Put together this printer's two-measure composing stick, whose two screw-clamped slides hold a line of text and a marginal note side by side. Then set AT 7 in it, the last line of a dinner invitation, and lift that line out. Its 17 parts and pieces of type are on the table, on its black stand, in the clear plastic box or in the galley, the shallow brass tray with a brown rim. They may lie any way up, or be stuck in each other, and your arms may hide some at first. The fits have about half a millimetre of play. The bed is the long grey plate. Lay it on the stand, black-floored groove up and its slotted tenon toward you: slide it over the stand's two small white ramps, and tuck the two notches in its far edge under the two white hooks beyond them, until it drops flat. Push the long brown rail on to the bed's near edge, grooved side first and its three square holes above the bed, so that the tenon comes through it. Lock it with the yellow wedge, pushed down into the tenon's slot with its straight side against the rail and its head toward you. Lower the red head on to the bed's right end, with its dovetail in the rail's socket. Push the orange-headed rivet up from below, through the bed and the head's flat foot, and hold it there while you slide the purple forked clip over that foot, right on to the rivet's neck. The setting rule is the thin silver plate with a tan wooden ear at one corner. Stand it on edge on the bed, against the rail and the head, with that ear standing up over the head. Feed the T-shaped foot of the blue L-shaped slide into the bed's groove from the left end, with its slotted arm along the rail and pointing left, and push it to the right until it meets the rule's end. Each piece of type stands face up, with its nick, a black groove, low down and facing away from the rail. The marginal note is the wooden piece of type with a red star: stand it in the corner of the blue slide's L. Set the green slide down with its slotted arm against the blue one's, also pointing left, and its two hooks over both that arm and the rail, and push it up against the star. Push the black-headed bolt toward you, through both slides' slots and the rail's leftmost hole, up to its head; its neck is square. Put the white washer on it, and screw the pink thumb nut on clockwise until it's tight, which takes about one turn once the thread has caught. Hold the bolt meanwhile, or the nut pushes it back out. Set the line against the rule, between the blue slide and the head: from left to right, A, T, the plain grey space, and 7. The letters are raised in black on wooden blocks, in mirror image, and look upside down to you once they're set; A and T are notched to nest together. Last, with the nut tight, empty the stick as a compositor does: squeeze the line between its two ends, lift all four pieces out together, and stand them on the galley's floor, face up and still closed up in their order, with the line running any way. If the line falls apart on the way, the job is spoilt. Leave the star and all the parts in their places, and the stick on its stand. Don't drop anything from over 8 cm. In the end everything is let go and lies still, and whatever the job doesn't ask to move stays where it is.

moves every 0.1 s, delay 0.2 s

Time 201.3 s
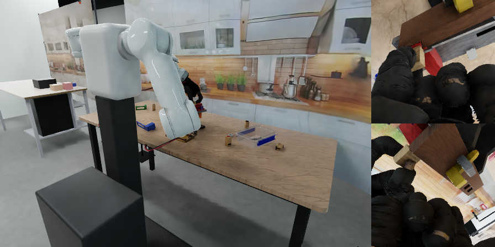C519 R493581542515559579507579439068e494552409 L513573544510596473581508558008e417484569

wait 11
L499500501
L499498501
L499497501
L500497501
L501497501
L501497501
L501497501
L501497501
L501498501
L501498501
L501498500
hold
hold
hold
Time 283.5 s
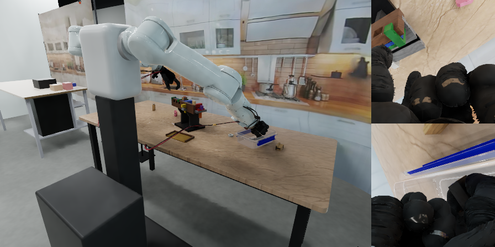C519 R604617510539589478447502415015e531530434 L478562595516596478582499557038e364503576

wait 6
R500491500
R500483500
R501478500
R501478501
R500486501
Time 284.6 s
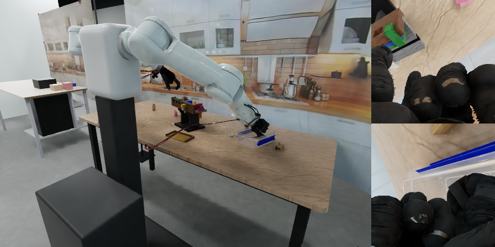C519 R604611510539589477447502415015e532527432 L478562595516596478582499557038e364503576

R500495501
hold
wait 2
R498486501500499500490 L498502495504504500500
R496471502500498500490 L496504490508508499500
R498467503 L495505488507508499500
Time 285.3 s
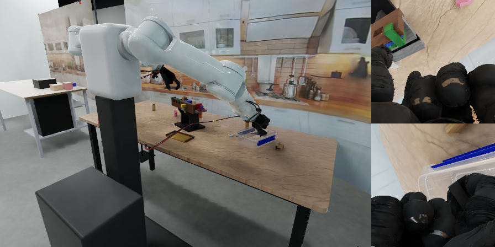C519 R603607510539589477447501415015e533524429 L478562595516597481583497555038e363503576

R499466502501497499490 L495506489507507500500
R499465501500495500490 L496505491508507500500
R501461501500495500490 L496505490507507500500
R502472501501497499490 L497504493505505500500
R502473501501496499490 L497504494505505500508
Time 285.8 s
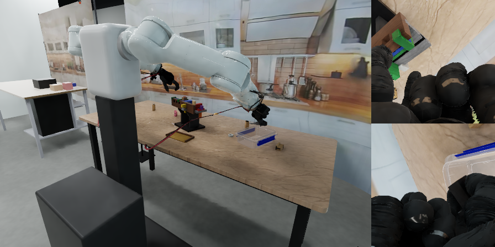C519 R602589511540590480453501412015e534516421 L476564590515599494590488541038e360503575

R500469500500495500490 L497504493507506499508
R502460501501495500490 L496505492508507499500
R501472502501496500490 L496504494505505500500
R499473504500496499490 L496504494504505500508
R494469506500494500490 L497503493507507500508
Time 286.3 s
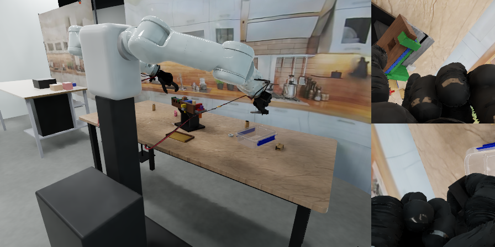C519 R603575511541590484460502408015e535510417 L475565587516599503594484531045e358503574

R494461508501493500490 L496505492508508500500
R497474505501496499490 L498503494505505500500
R490482513501496499490 L497504494505504500509
R480486519500493500490 L497503493507506499509
R475483525500492500490 L496505492507508500500
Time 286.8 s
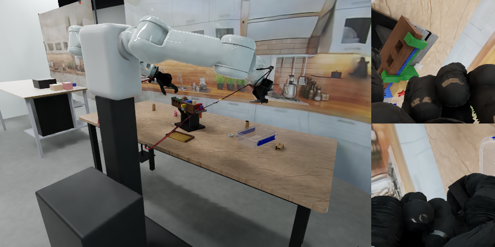C519 R599563513542590486468501405015e535506415 L474566584518597514596479518057e356503573

R484489517500495500490 L497504495505505500500
R483496519501495500490 L497503495505504500508
R477500522500494501490 L497503493507506499508
R471502527500492501490 L496505492507507499500
R481501519500494500490e500510508 L497505494504505500500
